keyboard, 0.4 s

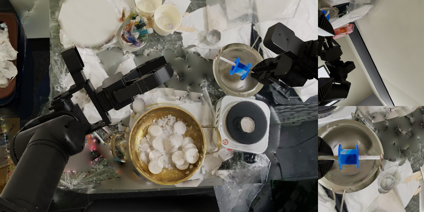R 392 810 257, -27 96 12, 39 0 92, 7. L 139 698 231, 86 -25 44, -1 -88 -48, 72. Camera 877, 16 97 20, 99 -17 0

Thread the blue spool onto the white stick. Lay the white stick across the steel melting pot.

R> d1 f3 x7
